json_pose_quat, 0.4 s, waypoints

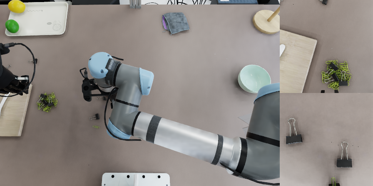R 430 94 13, 0 0 -100, 99 15 0, 9. L 422 427 143, 0 0 -100, 25 -97 0, 18. Camera 181 -11 785, 34 -1 -94, -1 -100 1
{"right": {"position": [0.430, 0.094, 0.013], "rotation": [0.001, 0.652, 0.759, 0.001], "gripper": 0.009}, "left": {"position": [0.422, 0.427, 0.143], "rotation": [0.001, -0.992, -0.127, -0.002], "gripper": 0.018}}

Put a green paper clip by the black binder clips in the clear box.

{"right": {"position": [0.428, 0.084, 0.049], "rotation": [0.000, 0.664, 0.748, -0.001], "gripper": 0.007}, "left": {"rotation": [0.001, -0.992, -0.128, -0.001]}}
